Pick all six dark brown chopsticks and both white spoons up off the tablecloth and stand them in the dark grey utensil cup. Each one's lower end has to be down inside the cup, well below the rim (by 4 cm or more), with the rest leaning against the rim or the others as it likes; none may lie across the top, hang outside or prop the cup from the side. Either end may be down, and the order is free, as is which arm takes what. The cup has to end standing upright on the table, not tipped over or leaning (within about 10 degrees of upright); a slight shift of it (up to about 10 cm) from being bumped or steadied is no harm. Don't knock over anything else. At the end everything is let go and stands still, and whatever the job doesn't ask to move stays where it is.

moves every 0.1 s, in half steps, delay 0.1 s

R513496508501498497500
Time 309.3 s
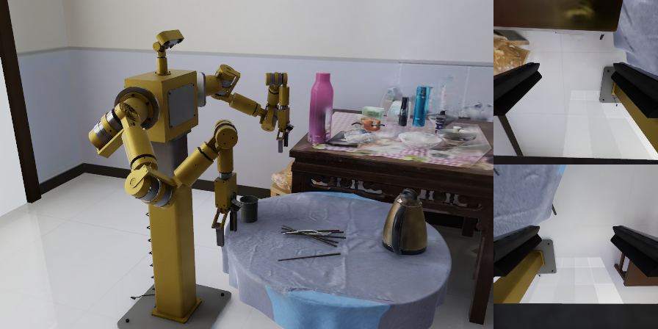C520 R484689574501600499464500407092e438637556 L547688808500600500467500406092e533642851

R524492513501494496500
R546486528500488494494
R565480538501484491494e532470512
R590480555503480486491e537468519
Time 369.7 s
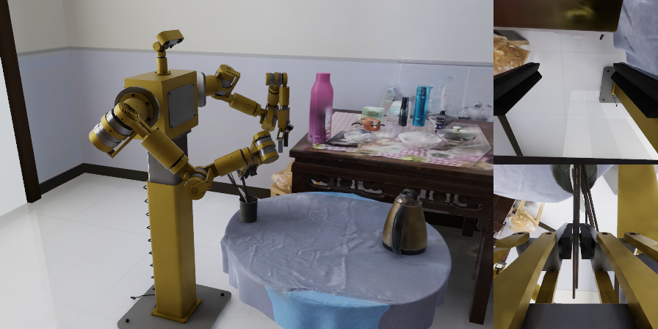C520 R496683700482569570409515461009e457651622 L547688808500600500467500406092e533642851

R501516497500500500515
R499506498500500500515
R500502500500500500512
hold
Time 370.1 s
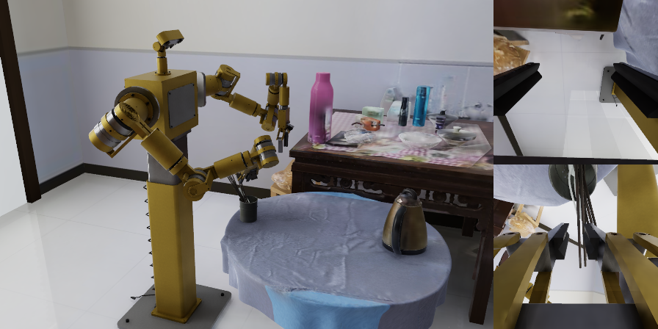C520 R497685699481568571409515461022e457652621 L547688808500600500467500406092e533642851

hold
hold
hold
hold
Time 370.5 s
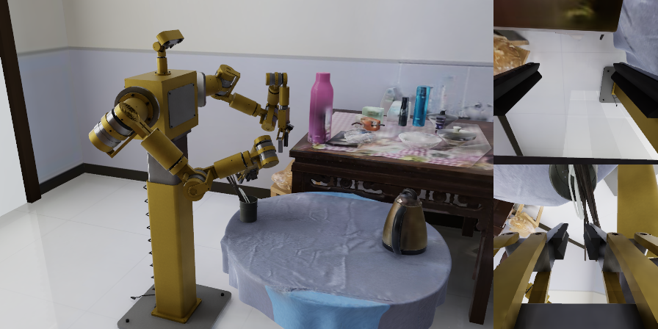C520 R497685699481568571409515461022e457651620 L547688808500600500467500406092e533642851

R505492490
R512486479
R526472461500500500512
R533460445499500498512
R545444435499500498521
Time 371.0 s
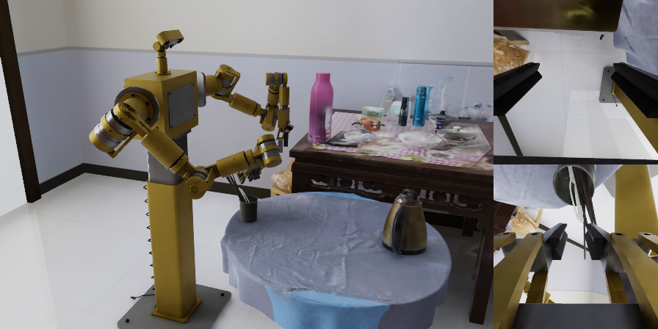C520 R500681692481569570409515461032e461646617 L547688808500600500467500406092e533642851

R548432427500500500514
R545432435500502500518
R538440446499502498511
R526458461499502498511
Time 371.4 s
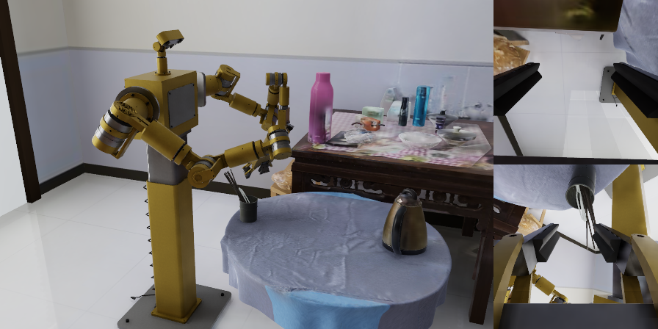C520 R508668679481569570409515460055e467634611 L547688808500600500467500406092e533642851

R518472474499502498506
R509486488
R503496497
hold
